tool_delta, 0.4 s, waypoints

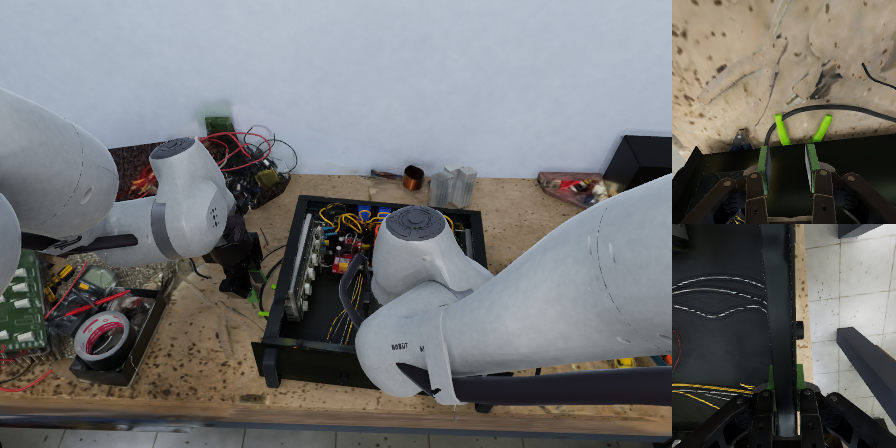R 79 738 368, -1 100 -1, -13 -1 -99, 18. L -171 751 535, 21 98 -3, 21 -1 98, 38. Camera 833, -1 73 68, 100 2 0

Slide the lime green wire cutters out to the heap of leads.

R502492463498501500482 L503534523506501519493
